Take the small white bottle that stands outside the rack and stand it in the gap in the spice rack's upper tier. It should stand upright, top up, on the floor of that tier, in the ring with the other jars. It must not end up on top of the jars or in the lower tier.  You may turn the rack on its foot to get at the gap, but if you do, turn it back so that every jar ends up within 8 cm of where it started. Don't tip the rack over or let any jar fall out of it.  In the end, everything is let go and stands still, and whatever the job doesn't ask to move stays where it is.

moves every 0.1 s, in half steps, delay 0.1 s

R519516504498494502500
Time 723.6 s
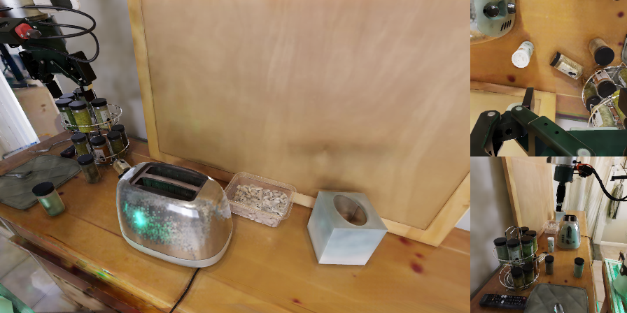C535 R410555379509599509403506524088e356491264

R535532505496490503500
R558550508495484505500
R573562514494484503500
R568556513496486503500
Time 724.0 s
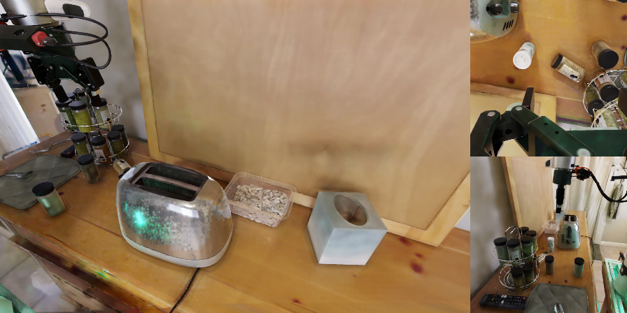C535 R414559380506600507402505520088e357490266

R569558515496486501500
R571558515496484501500
R566552511496484501500
R568558511496484501500
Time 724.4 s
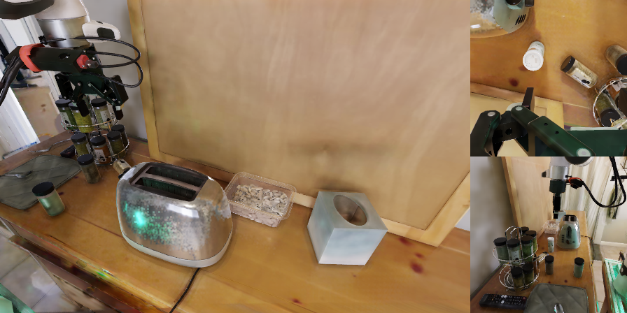C535 R423568381504600505401503513088e362487273

R570562513496484501500
R566558513496486499500
R560556512496486499500
R552550511496488499500
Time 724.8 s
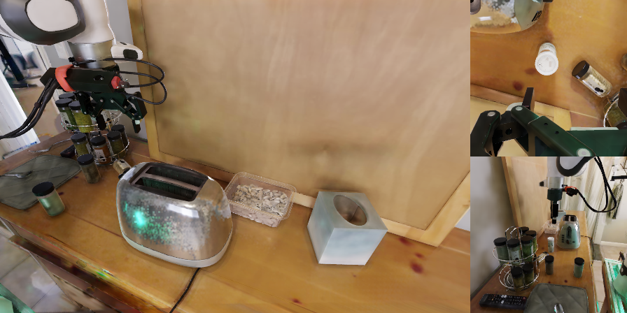C535 R431578382502600504400501507088e367485281

R544544510498488500500
R538536509498490500500
R531522508500492498500
R523518507500492500500
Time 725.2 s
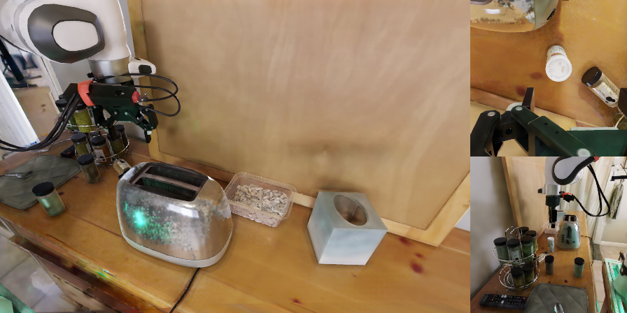C535 R436586383501600501400501502088e371484287

R519514506500492500500
R517514506500492500500
R515516506500492500500
R515516508500492500500
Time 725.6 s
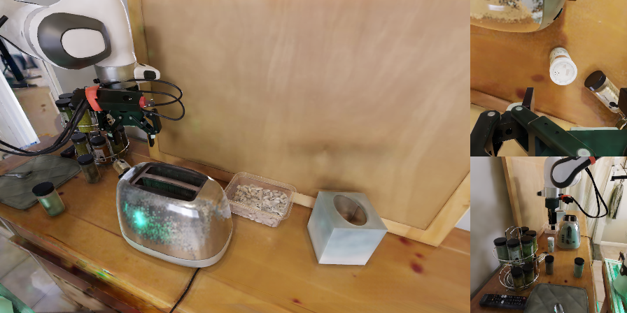C535 R437588383500600500400500499088e372484289

R515516506500492500500
R513512506502494500500
R511506507
R511502507
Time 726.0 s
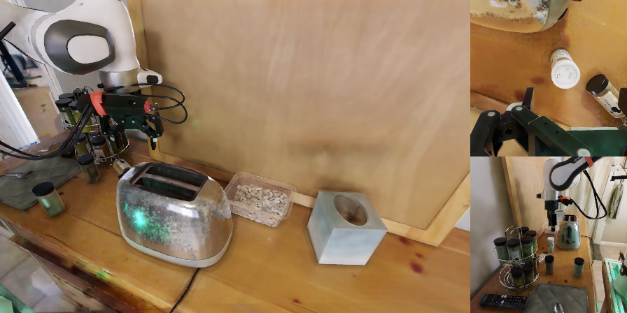C535 R438591383500600499400500497088e373484291

R509498507
R509498505
R507498505
R505498503
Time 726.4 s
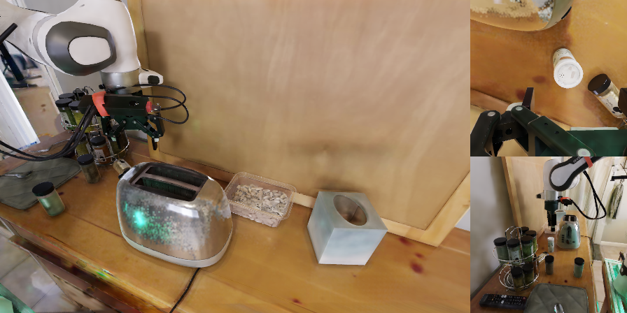C535 R439591383500600500400500496088e373484291

hold
hold
hold
hold
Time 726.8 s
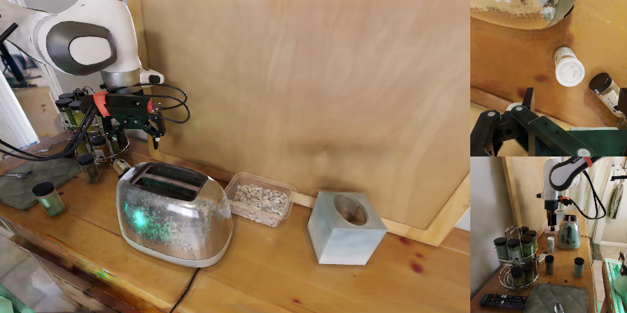C535 R439591384500600501400500495088e373484291

hold
R498522500500500500485
R498542502500500500484
R496564501498500500487
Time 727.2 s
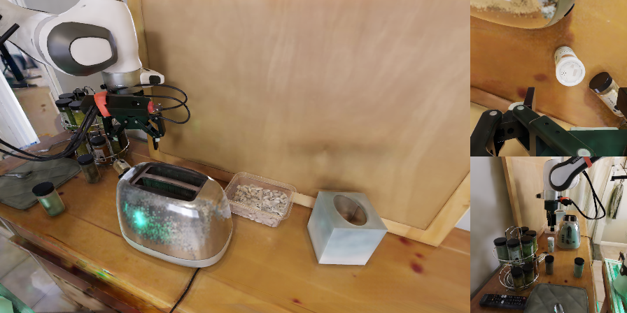C535 R439592384500600501400500495081e374484292

R494580497
R494578497
R493570495
R493554495
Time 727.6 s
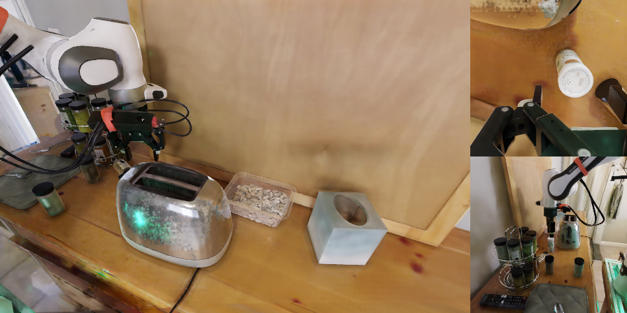C535 R439602385500600500400500496072e376484297

R493542495
R493528495
R493518495
R493510495502500500460
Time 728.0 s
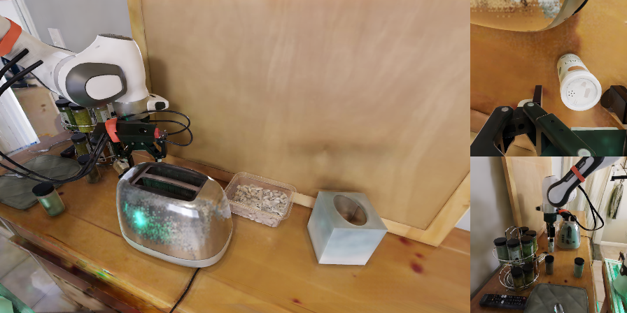C535 R440609385500600499400500496072e378485301

R491506495502500500460
R491504493502500500460
R491504493502498500460
R491502493502498500460
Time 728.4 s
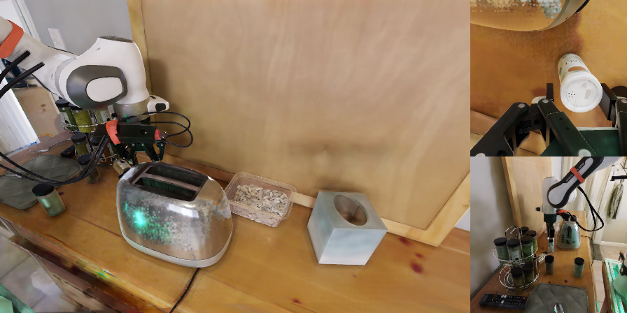C535 R440609385500600500400500496046e378485302

R491502493500500502460
R491502493500500502460
R491502493500500500460
R491502493
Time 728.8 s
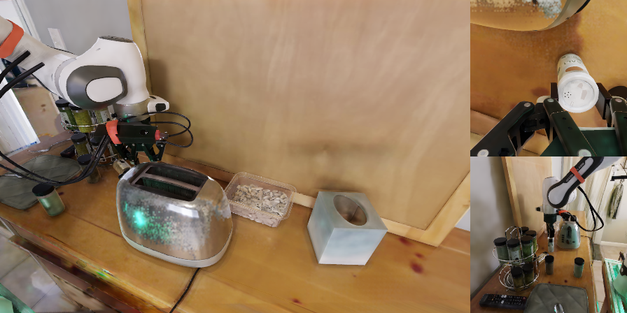C535 R440609385500600500400500495042e378485301

R491502493
R491502493
R493502495
R494484497
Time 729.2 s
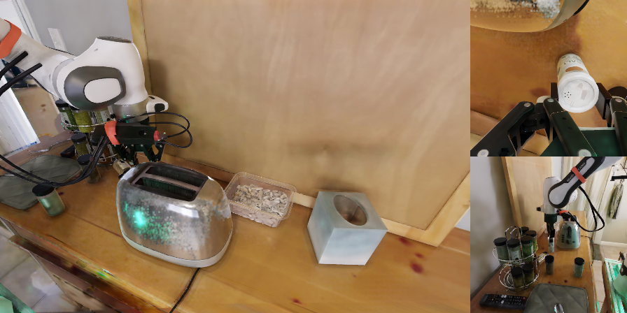C535 R439609385500600501400500495042e377485301

R495464497
R496426501
R497388505
R495354511
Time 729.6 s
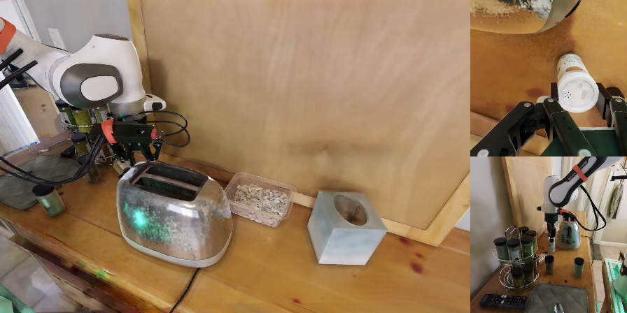C535 R437606384499600500400499495042e376485298

R494336517
R498372512
R503416508
R508458503497504496490
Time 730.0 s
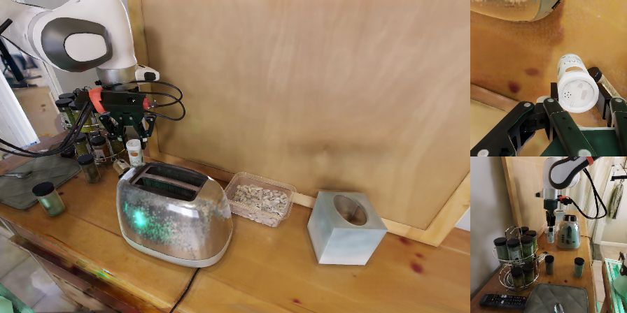C535 R435588386499600502400499494042e372484290

R510480503495504497490
R512486502494504497490
R511484505495504497490
R511486507
